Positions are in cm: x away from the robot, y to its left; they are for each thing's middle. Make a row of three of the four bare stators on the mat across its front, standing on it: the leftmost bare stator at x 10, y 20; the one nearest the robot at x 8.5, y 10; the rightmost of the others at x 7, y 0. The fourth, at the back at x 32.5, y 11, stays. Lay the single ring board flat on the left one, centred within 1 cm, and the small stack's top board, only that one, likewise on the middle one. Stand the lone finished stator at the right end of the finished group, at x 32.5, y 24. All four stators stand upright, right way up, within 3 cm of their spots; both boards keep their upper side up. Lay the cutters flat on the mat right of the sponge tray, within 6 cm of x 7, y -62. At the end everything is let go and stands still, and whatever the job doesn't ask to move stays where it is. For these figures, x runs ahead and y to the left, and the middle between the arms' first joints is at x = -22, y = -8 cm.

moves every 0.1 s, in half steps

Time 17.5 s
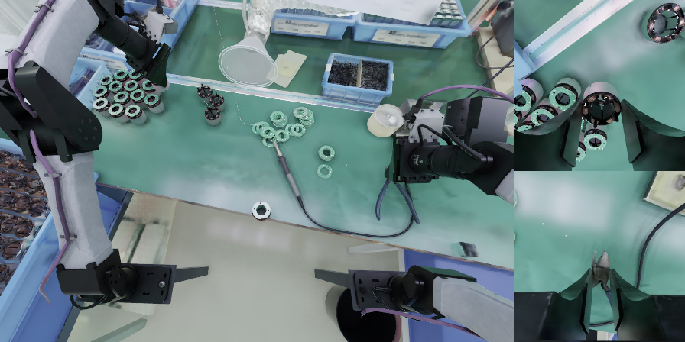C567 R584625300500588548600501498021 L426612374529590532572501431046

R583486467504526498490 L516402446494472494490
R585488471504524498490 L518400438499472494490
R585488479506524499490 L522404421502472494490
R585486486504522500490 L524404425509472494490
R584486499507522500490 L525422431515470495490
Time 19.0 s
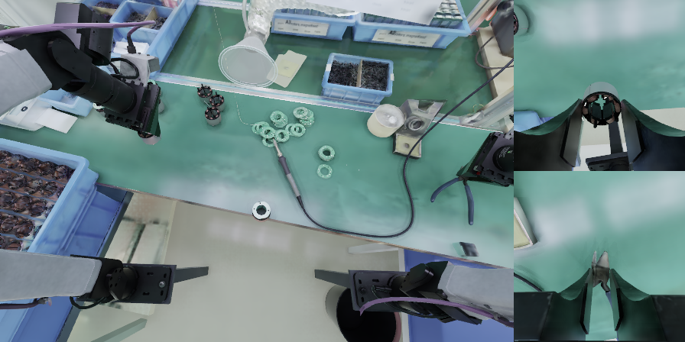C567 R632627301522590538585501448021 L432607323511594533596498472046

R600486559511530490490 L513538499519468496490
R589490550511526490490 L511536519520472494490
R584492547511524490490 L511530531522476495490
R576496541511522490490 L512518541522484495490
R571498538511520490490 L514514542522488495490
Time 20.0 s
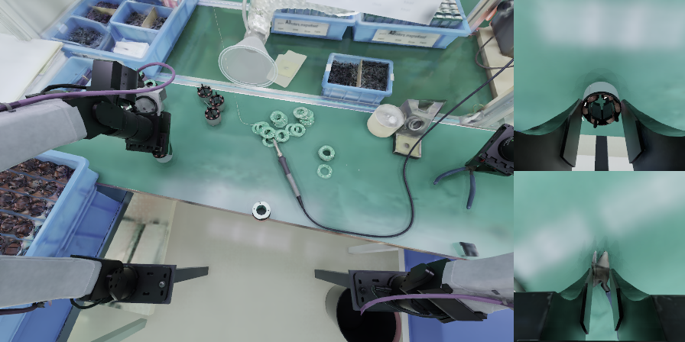C567 R644632309530589536576501435021 L432624320506592540599500486046

R535522515507508493490 L510522525508498495490
R525522509503508495490 L512520526508498495490
R519516507503508495490 L510516528508498495490
R519508507505508496490 L512510526508498495490
R516504508505506496490 L509504523507498497490
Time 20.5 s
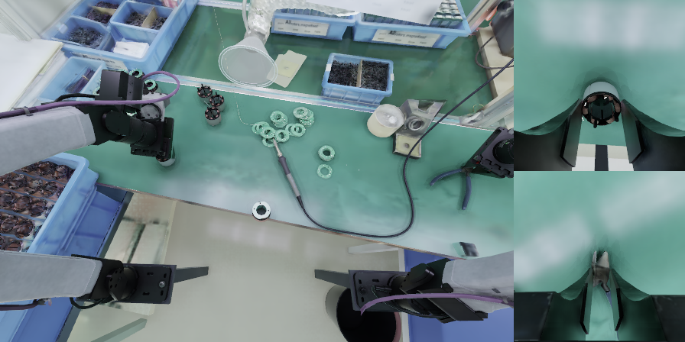C567 R644635309530589535575501434021 L432629320506592540599500486046

R515502510506506494490 L506500516505498496490
R515502510506506494490 L506502513505498496490
R517498511506506494490 L503504509
R517498511506506494490 L502506504502498497490
R517498511506506494490 L502506504
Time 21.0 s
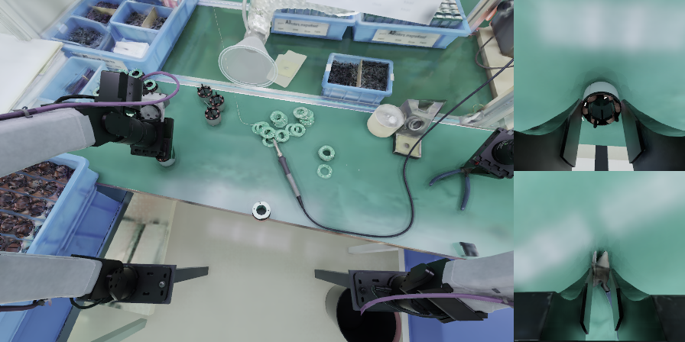C567 R644636309530589535575501434021 L432629320506591540599500486046

R517498511506506494490 L504506505
R517498511504506493490 L505506503
R517498511504504493490 L505506503
R517498511504504493490 L504506505
R517498511506502494537 L504506505499498497521
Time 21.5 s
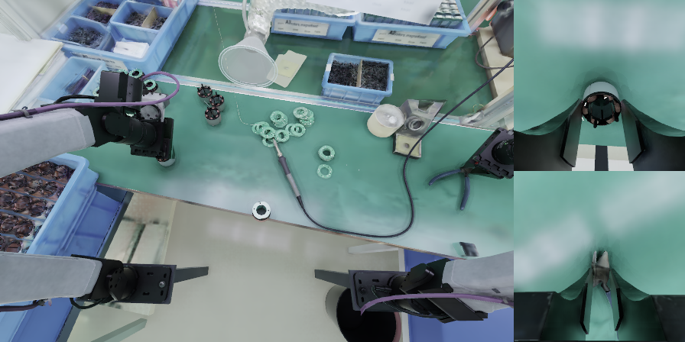C567 R644636309531589535574501433023 L432629320506591541599500486046

R515498510506502494537 L505506503499498497521
R515498510503502495530 L504504505501498498519
R508500503 L504502505
L502500504
hold
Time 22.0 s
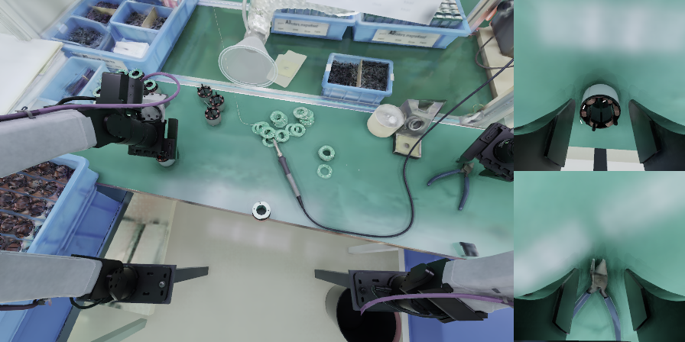C567 R646635310534587537573500432057 L432630321506591541599499487066

hold
hold
hold
R500496500
R499496502
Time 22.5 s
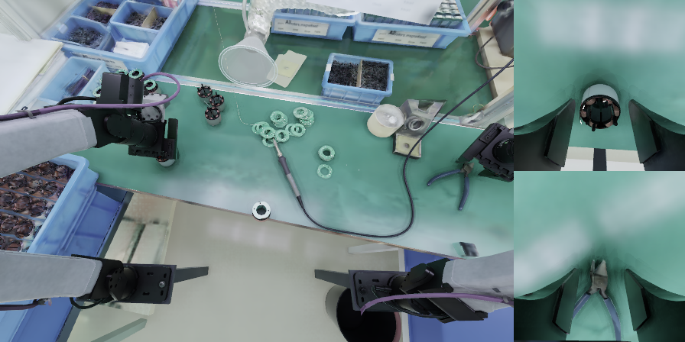C567 R646636310534587536573500432057 L432630321506591541599499487066

hold
hold
hold
hold
hold
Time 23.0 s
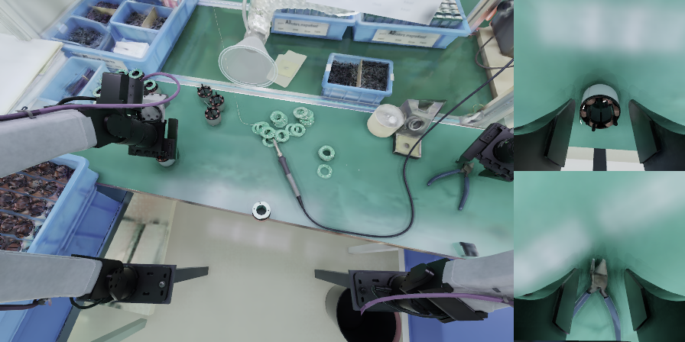C567 R646636310533587536573500432057 L432630321506591541599499487066

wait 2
R500488500 L502486501
R500476500 L500474500
R500452500 L500448500
R500432500503498499500 L500426500
R498410499504490498505 L499412497
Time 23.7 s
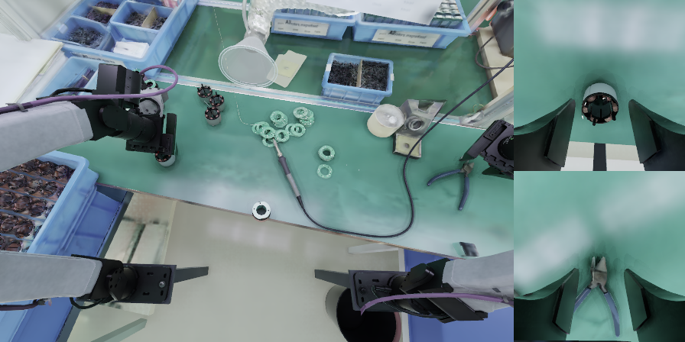C567 R646632310532589534573500432057 L432625322506591541599499487066

R494394498504484498505 L498408492
R487384494505476496508 L507422493
R479384489505470496505 L514436497498502499500
R461398475503466499509 L532456513
R451406469502464501506 L548466529500502500500
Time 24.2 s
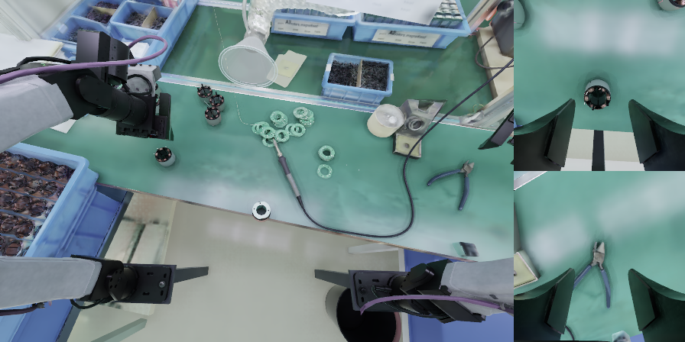C567 R644615309530588537580499440069 L435612326507590544599498487066

R439424461503464502508 L558484542
R433436457504464500505 L559498545499498502500
R431454456504466500507 L552500548
R428476454503468502500 L553496551501494503500
R433496457500472504505 L553492555503494502500
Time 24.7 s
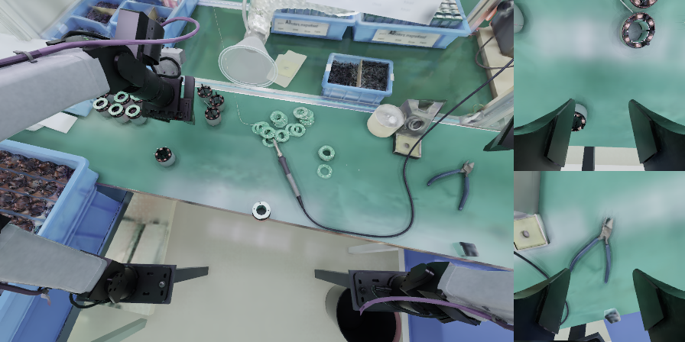C567 R636605303524587542588499453079 L448612338509589545599497485066

R438502463500474504500 L552494552502496504500
R446500470502476504500 L546496546
R450498475503478502500 L541498540500496504500
R453496477504480500500 L532500532500496504500
R455496478504480500500 L527504524500496504500
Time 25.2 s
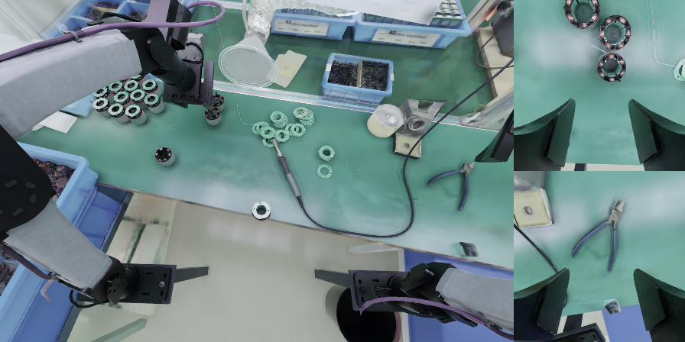C567 R630606298520588543591499459081 L458611348510588547599497486066

R454496480504480500506 L523506520500496504500
R453496481506480502506 L520508517500496504500
R453498481505480503505 L517508514498498506500
R453498481503482502500 L515510514
R459500486503484502500 L509508508
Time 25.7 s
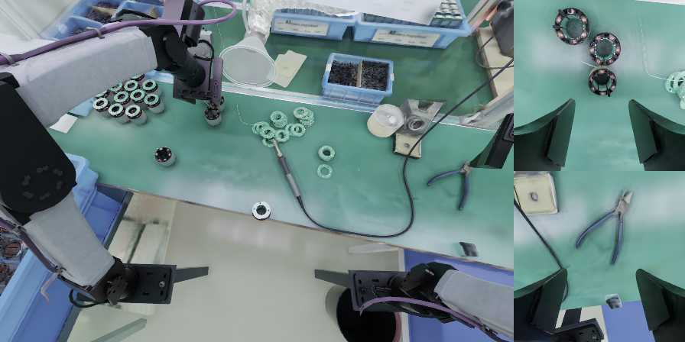C567 R626605295518588544593499463087 L463613353509587548599497486066

R466500490503486502500 L507510504
R471500493503488502500 L506512502
R474502495503488502500 L507512504
R474502495503488502500 L508514503
R474500495503488502500 L507514504502498504500
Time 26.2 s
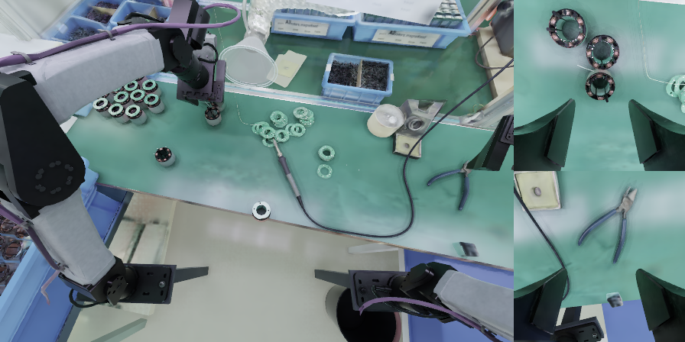C567 R624606294517588544594499465087 L464616353508588546599498487066

R479498496504490500500 L506514506
R487498499504492500500 L504510505
R494500501 L504510505
L503512502
L503512502
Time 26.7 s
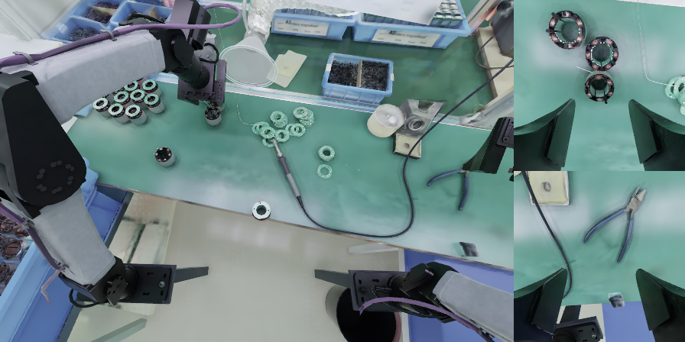C567 R621605294515587547595500470087 L464616354508588547599497487066

L502512501
L502512501
L503512499
L500510500
L499506502
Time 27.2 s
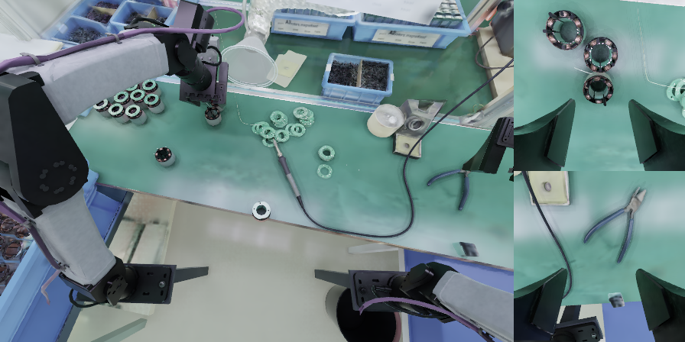C567 R621605294514587547595500470087 L464617354507588548599499487066

hold
hold
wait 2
L496508502
L492518505
L492528505
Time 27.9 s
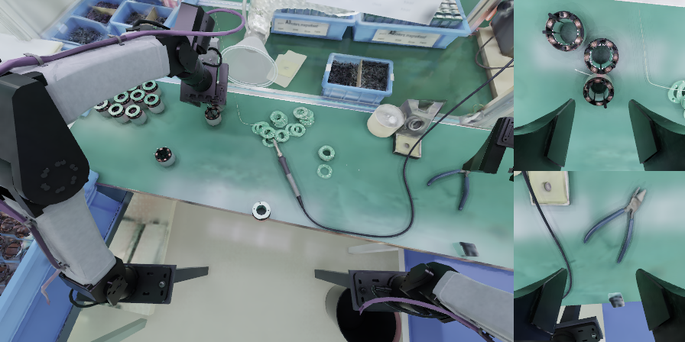C567 R621605294514587547595500470087 L464619354507587548599499487066

L491534506
L494532506
L496526507
L496522507
L496520509
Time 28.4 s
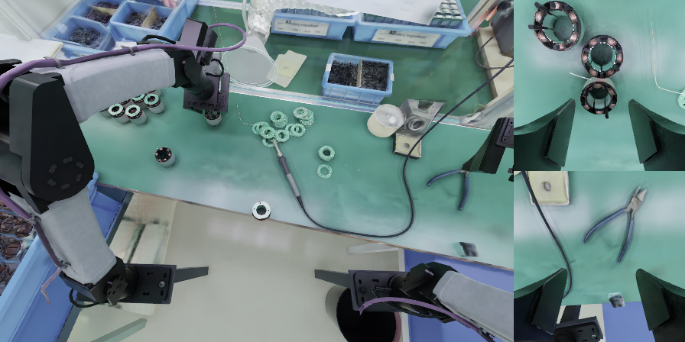C567 R621605294514587547595501470087 L464625354506588547599500487066

L496520509
L496520507
L496516507
L494514506
L496514507
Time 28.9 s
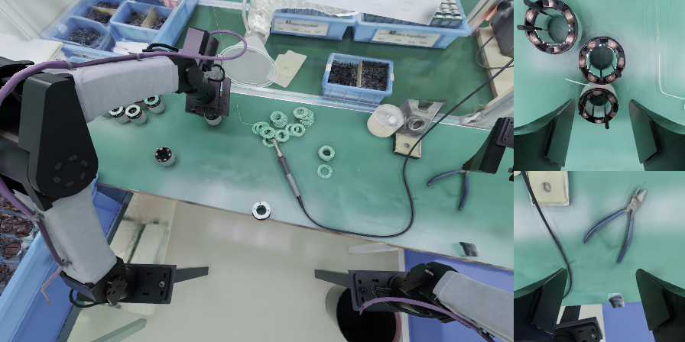C567 R621605294514587547595500470087 L464629354507588548599499487066

L494514506
L494510506
L495504504
L495500504
L493500503
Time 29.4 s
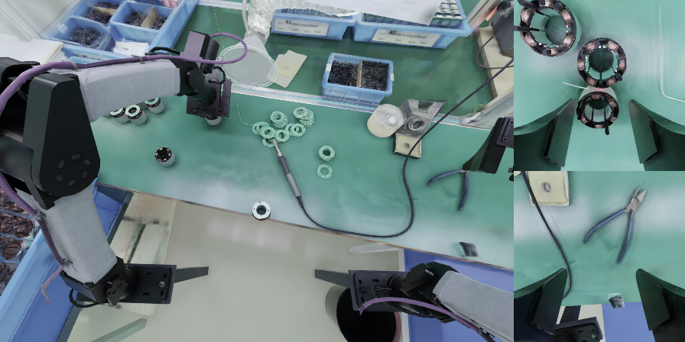C567 R621605294514587547595500470087 L464631354507587548599499487066

L493500503
L494500501
L494498501498502499460
L497498501498502499460
L500498500498502499460
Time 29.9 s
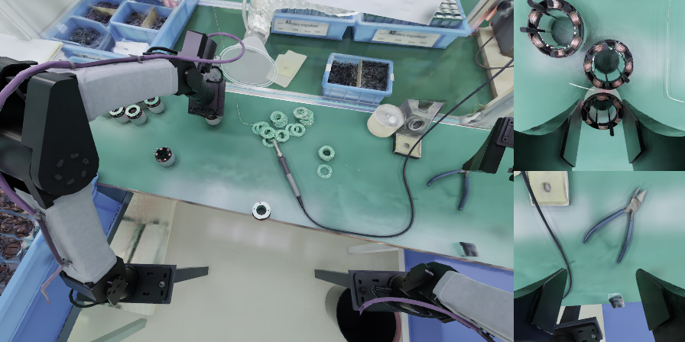C567 R621605294514587547595500470087 L463631355506587548599500488046

L506498499498502499460
L506498499498502499460
L503498499500502500460
L503496499
L503496499
L503496499
L503496499
L503496499
L503496499
L503496499
L503496499
L503496499
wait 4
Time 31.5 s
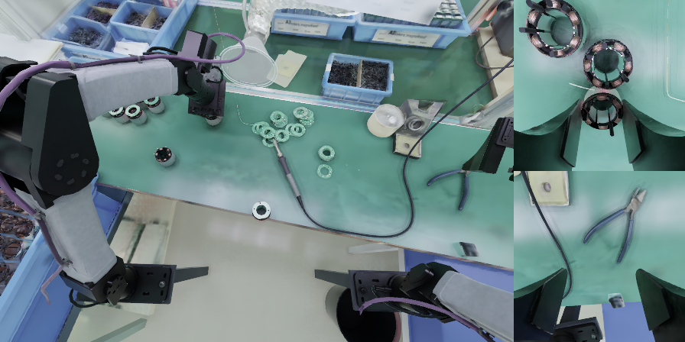C567 R621605294514587547595500470087 L463631355506588548599500487046

hold
L499496502
L499496502
L501496503
L501480506
L501462510506502499490
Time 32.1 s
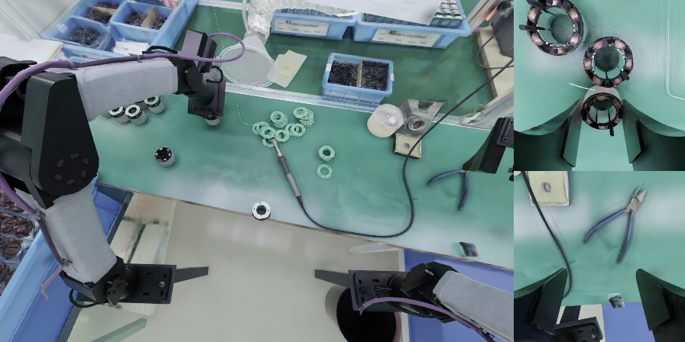C567 R621605294514587547595500470087 L463630354506588547599500487046

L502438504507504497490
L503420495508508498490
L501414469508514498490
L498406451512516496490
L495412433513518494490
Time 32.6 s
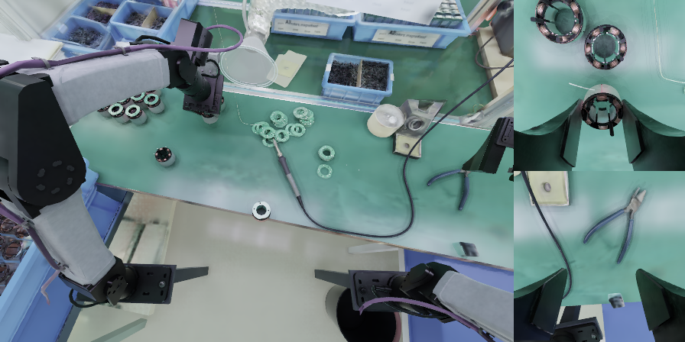C567 R621605294514587547595500470087 L462622350508588546598500482046

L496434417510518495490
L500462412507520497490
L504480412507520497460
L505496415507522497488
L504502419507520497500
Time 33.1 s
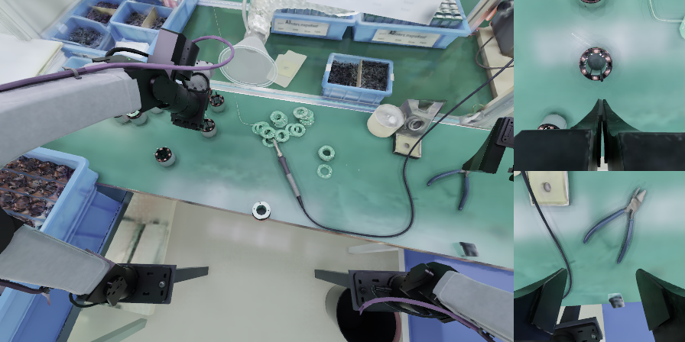C567 R621605294514587547595500470087 L460618332513589544596500471000

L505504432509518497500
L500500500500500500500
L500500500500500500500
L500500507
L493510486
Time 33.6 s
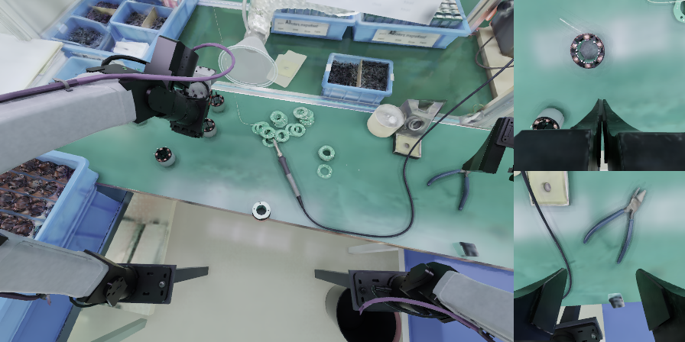C567 R621605294514587547595500470087 L460617329515588545595500468000

L493512486
L494512498497500501514
L494512510497500501513
L493512529497500501533
L494512543498500499522
L493510541498500499514
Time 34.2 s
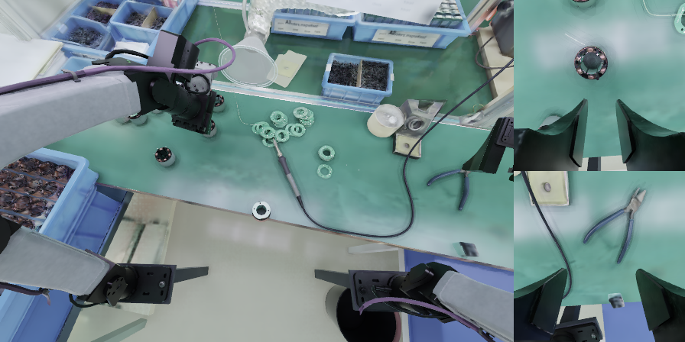C567 R621605294514587547595500470087 L461617334515588545595500468034

L492510531497500501521
L494510525497500501521
L493510522497500501513
L492514516
L490514515
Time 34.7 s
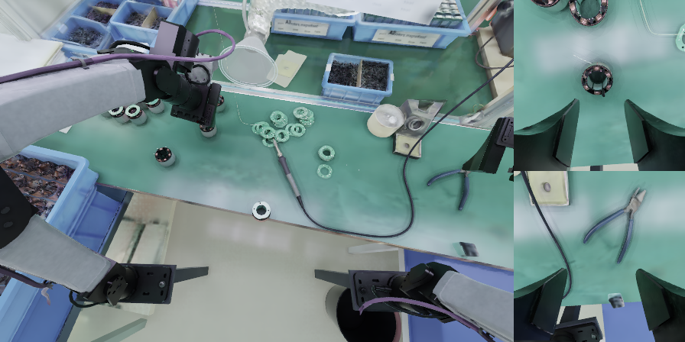C567 R621605294514587547595500470087 L461617340516588546595500467055

L492512509
L492512509496500500508
L492512509496500500508
L492514512496500500505
L491514506
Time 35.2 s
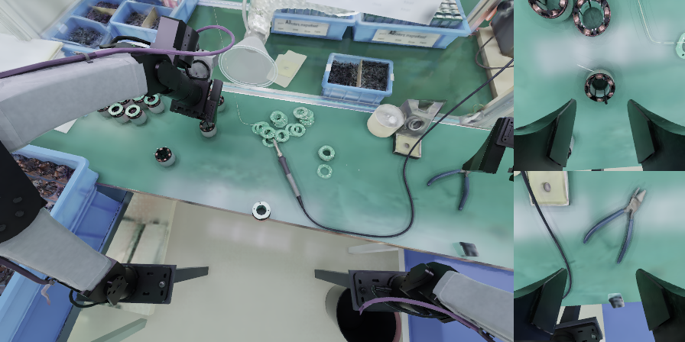C567 R621605294514587547595500470087 L461617343516588546594500467063

L493514500
L492512497
L492512497
L492512497
L492514497
L493512496
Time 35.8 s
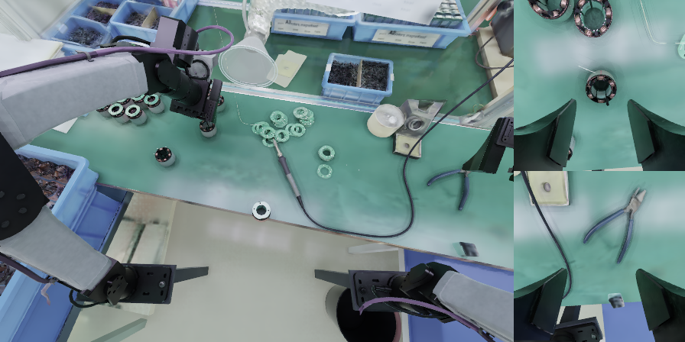C567 R621605294514587547595500470087 L460618343516588545594499467063

L496510495
L498506496
L498506496
L498506496
L498506496
L498504496
L498504496
L498504496
L499504494
L499504494
L500504496
hold
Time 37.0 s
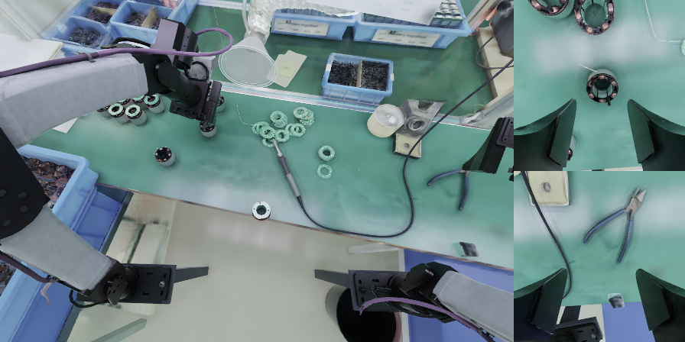C567 R621605294514587547595500470087 L460619342516588544595499467063

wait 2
L502510504
L503520507
L503530509503500499500
L506532513
L509526520509500497500
L512518526512500496500
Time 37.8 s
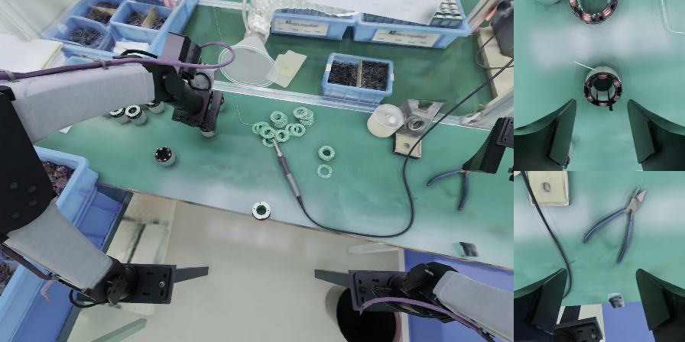C567 R621605294514587547595500470087 L459626340515590540595499467063

L510516528512500496500
L510512528512500496500
L510510525512500496500
L511508524512500496500
L511508524512500496500
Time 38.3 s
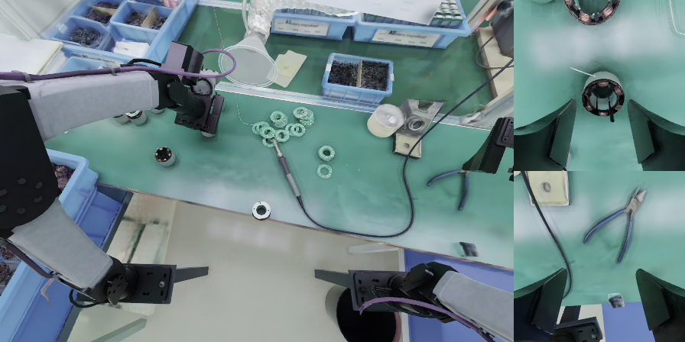C567 R621605294514587547595500470087 L459630341515590541595499467063

L510508525511500498500
L509504523509500497500
L509498523509500497500
L509494523509500497500
L509492520509500497500
L509492520509500497500
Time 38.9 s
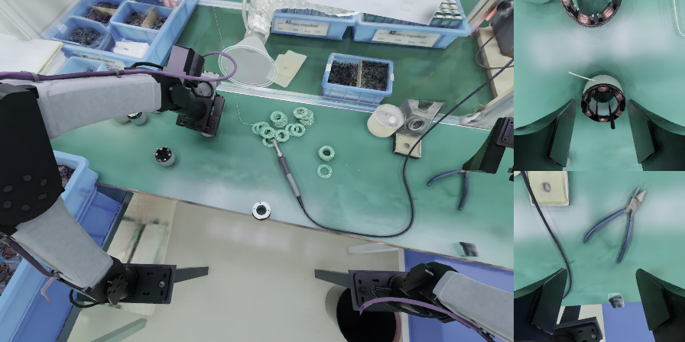C567 R621605294514587547595500470087 L459631341515590541595499467063

L509492520509500497500
L507494519509500497460
L506496513507500497460
L505498508503500499460
L501498506503500499460
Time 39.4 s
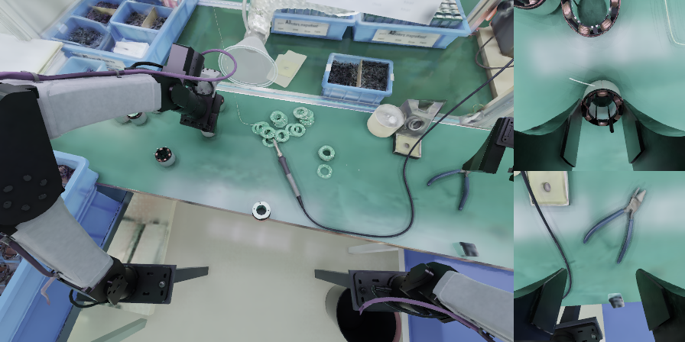C567 R621605294514587547595500470087 L460631343516588544594499467046

L501498506503500499460
L501498506503500499460
L501496506
L501496506
L501496506
L501496506
L501496506
L501494506
L501496506
L501496506
L501496506
L501496506
L501496506
L501496506
L501496506
L501496506
L502496504
L503480509504500500490
L504464512506500499490
L505438508508502498490
L507414500507504497490
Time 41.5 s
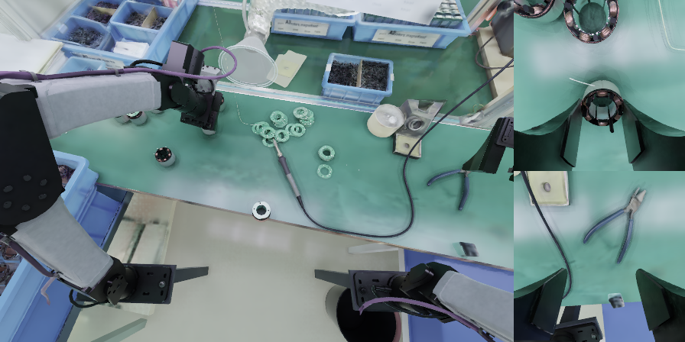C567 R621605294514587547595500470087 L461629345517587546594499467046

L502410471504506498490
L500404441503506499490
L495416411499508502490
L493440389494508501490
L493476377488510504490
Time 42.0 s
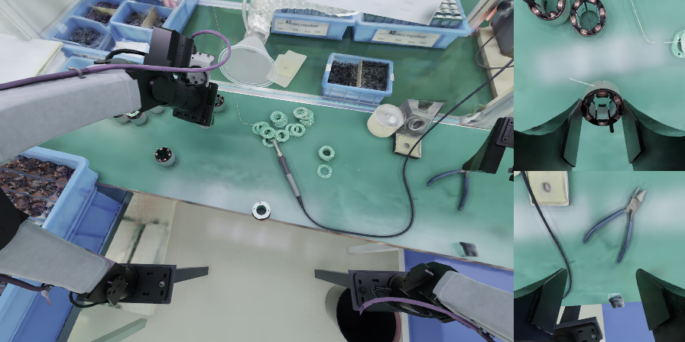C567 R621605294514587547595500470087 L461617339521583551593499464046

L492496376487510506490
L492506390487508506490
L492504405491506503490
L495504426494506501490
L497506441
